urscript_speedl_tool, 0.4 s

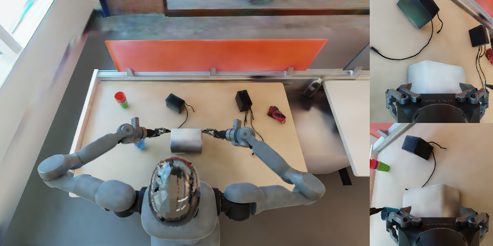R 117 1175 524, -60 72 36, 76 65 -3, 102. L -152 1176 533, 62 72 32, 76 -64 -3, 102. Camera 1366, -2 89 46, 100 2 0

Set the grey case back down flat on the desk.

halt
